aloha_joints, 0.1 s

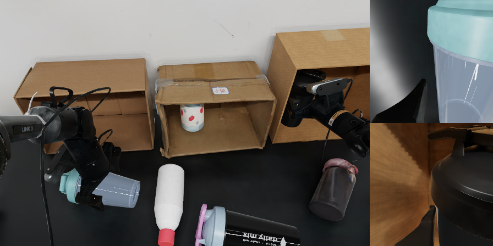R joints -5 138 -78 -32 -46 17, 599 -270 110, 92 29 -25, 31 -95 1, 83. L joints -4 120 -71 -6 46 -80, 366 239 50, -1 -8 -100, 98 -20 1, 98. Camera 15 44 635, 68 1 -73, -2 -100 -3
[-0.074, 2.091, -1.233, -0.113, 0.796, -1.402, 0.99, -0.096, 2.414, -1.368, -0.561, -0.805, 0.292, 0.83]

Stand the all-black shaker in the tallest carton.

[-0.074, 2.090, -1.220, -0.114, 0.780, -1.400, 1.00, -0.087, 2.413, -1.369, -0.544, -0.808, 0.288, 0.65]
